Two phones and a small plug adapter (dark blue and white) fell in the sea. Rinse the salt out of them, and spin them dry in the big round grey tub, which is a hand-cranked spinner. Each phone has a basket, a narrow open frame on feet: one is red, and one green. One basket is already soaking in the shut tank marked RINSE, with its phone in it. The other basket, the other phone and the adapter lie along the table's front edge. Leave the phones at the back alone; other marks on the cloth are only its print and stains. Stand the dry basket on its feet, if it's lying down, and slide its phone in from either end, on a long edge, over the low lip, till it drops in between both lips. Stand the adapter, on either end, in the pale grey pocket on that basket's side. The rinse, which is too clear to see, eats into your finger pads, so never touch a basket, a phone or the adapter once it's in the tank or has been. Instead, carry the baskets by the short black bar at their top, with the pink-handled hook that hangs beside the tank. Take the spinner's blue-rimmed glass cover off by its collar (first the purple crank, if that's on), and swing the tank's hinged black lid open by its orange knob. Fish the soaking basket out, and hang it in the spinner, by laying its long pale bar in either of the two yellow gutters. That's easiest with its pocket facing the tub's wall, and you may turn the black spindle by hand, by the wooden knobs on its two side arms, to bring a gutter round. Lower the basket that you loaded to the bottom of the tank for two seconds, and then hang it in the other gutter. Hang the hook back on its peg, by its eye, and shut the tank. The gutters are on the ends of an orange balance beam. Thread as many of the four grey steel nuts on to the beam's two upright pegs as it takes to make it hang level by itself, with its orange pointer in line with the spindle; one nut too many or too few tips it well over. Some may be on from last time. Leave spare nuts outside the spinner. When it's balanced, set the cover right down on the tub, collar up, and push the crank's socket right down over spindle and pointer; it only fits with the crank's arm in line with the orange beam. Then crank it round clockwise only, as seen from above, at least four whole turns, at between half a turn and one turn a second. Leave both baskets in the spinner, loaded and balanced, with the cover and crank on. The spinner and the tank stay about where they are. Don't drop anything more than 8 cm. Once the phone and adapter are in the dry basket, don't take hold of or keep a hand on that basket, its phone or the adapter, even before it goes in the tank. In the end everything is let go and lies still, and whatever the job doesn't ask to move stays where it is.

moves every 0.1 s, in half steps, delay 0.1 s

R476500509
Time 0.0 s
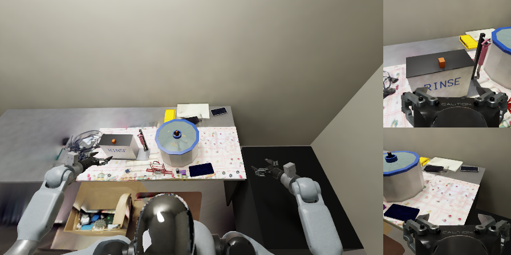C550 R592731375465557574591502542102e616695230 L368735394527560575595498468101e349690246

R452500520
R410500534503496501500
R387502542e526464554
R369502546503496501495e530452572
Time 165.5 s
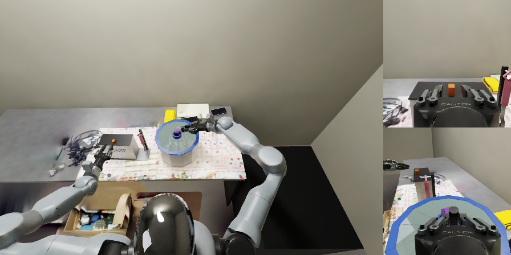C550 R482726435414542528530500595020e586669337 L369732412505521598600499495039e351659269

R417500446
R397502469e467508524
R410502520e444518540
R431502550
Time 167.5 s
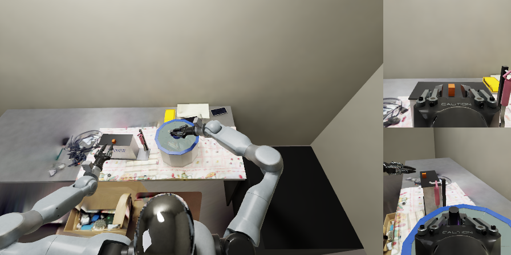C550 R463726429414543527530500595020e582670340 L369732412505521598600499495039e351659269

R499502582
R530502581
R564502560
R589502544
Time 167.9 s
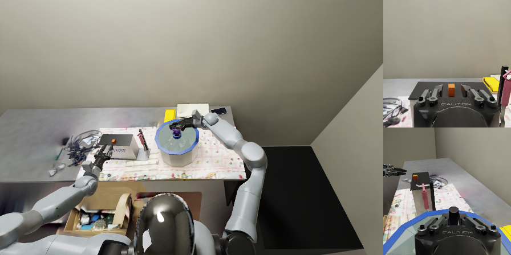C550 R463726442413542525528501596020e571674346 L369732412505521598600499495039e351659269

R596502501
R587504463
R548502429
R518502412
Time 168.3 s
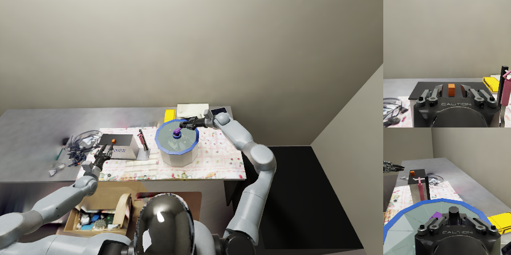C550 R480726441413542527530500595020e580673341 L369732412505521598600499495039e351659269

R476502412
R444502420
R430500447
R423502468
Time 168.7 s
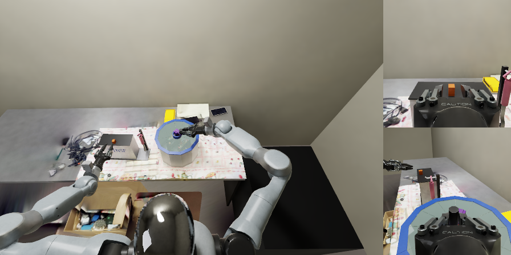C550 R477726427414542528531500595020e590670334 L369732412505521598600499495039e351659269

R446502493
R469502504
R486502502
R494502501
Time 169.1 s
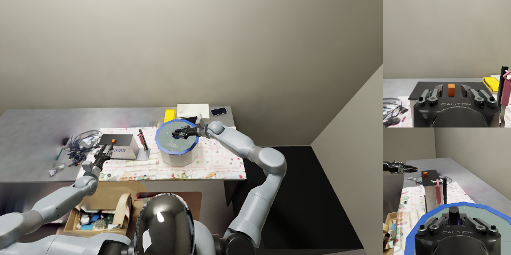C550 R467726425413542527530500596020e586670337 L369732412505521598600499495039e351659269

hold
hold
hold
hold
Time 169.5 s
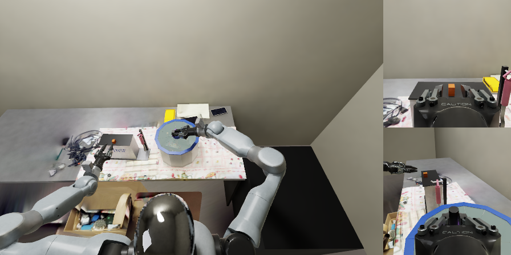C550 R467726426413542527530500596020e586670337 L369732412505521598600499495039e351659269

hold
hold
hold
hold
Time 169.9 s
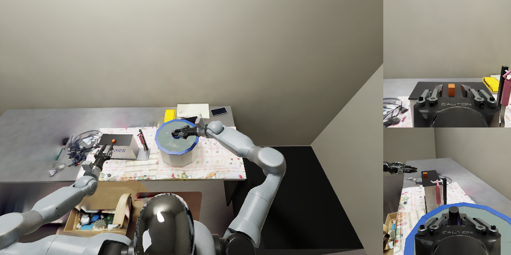C550 R467726426413542527530500596020e586670337 L369732412505521598600499495039e351659269

hold
hold
hold
hold
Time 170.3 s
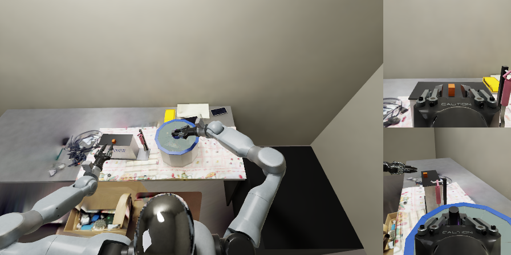C550 R467726426413542527530500596020e586670337 L369732412505521598600499495039e351659269

hold
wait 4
R499502498500500500535
R499502498500500500535
R500500500500500500531
